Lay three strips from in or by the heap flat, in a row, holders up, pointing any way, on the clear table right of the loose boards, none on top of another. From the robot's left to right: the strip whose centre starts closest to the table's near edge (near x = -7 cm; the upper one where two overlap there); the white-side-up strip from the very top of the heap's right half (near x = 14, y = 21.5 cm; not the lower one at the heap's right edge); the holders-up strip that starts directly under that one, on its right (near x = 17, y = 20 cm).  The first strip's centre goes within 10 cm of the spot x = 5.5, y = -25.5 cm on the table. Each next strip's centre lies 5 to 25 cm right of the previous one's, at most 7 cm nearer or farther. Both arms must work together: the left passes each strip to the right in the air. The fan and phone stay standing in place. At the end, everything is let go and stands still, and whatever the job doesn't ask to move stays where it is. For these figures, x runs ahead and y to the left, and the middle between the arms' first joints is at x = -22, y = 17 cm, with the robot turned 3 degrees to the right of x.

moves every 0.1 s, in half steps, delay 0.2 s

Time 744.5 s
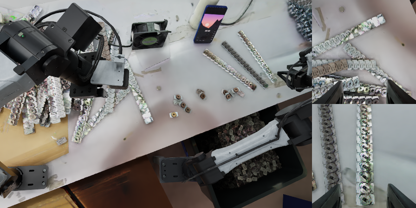C576 R646673326465575556584499555048 L488642291544590499499499400047

R498510500
R498510500
R498510500
R498510500
R498508500
R500508500
R500506500
R500506500
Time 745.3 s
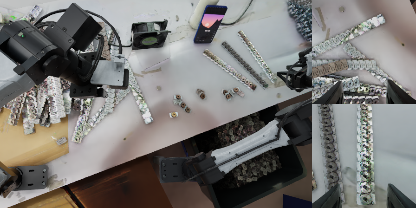C576 R646673326465575555584499555048 L488642291544590499499499400047

R500506500
R500504500
hold
hold
hold
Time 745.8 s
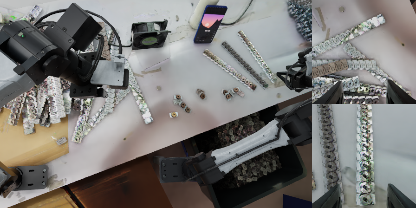C576 R646674326464575555584500555048 L488642291544590499499499400047

hold
hold
hold
hold
